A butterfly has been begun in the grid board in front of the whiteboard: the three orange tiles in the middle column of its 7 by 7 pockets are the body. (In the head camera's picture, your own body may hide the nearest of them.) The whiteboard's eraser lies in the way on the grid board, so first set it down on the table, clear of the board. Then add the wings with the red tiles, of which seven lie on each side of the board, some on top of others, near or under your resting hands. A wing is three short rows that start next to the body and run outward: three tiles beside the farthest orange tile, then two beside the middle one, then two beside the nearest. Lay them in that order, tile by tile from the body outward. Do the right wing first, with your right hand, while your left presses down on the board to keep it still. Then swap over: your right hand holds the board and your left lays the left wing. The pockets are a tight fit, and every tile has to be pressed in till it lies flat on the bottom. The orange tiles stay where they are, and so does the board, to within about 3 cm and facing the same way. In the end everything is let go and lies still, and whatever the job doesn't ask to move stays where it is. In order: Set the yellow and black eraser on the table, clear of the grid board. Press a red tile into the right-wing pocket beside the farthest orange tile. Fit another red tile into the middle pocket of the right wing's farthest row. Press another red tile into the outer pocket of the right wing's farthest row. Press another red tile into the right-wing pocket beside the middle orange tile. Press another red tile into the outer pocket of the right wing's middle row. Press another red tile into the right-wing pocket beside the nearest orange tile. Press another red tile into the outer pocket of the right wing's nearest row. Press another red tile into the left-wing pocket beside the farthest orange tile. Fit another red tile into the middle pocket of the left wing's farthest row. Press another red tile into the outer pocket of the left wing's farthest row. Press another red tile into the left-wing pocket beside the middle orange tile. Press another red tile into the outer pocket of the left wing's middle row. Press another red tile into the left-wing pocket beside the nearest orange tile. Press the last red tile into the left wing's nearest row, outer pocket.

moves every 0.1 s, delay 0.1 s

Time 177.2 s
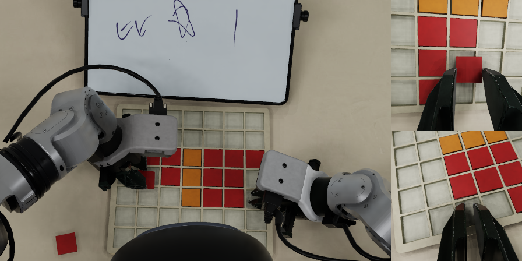C567 R522716317431569520528500596009e575667269 L486714321537592488502486401024e446660291

R501503497 L503498502
R501503497 L503498501
R501503497 L502498502
R501503497 L502498502
R501503497 L501498502
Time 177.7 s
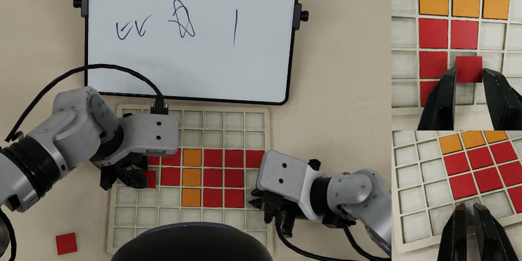C567 R522716317431569520528500596009e575667269 L486714322537592488502487401024e446660291

R501503497
R501503497
R501503497
R501503497 L500500501
R501503497 L500501502
R501503497 L501501503
R501503497 L502500503
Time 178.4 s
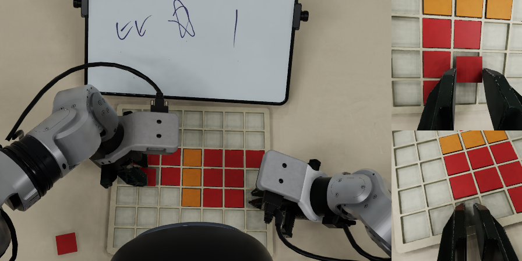C567 R522716317431569520528500596009e575667269 L487714323537592489502487401024e447660292

R501503497 L502500502
R501503497 L502500502
R501503497 L503500502
R501503497 L503499502
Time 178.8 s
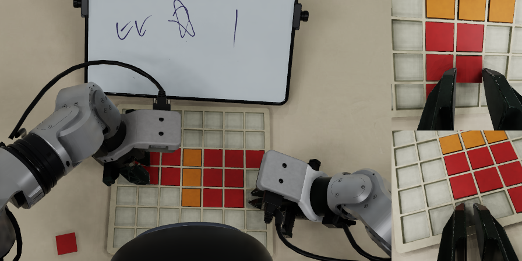C567 R522716317431569520528500596009e575667269 L487714323537592488502487401024e448660292

R501503497 L502499501
R501503497 L502499501
R501503497
R501503497
R501503497 L501500502
R501503497
R501503497
R501503497
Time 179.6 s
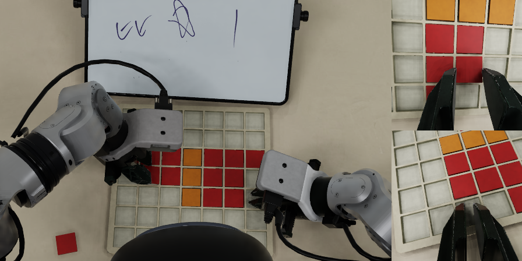C567 R522716317431569520528500596009e575667269 L488714323537592488502486401024e448660292

R501503497
R501503497
R500503497
R501503497 L500500500500500500514
R500503497 L500500500500500500509
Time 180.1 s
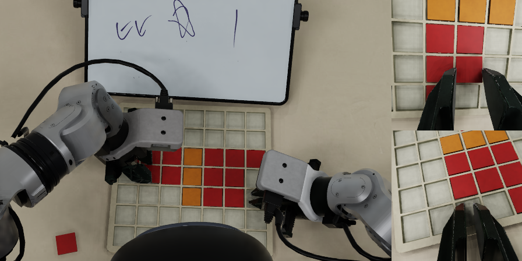C567 R522716317431569520528500596009e575667269 L488714324537592489502488401028e448660292

R501503497
R500503497 L499500497
R500503497 L499500497
R501503497 L499500498
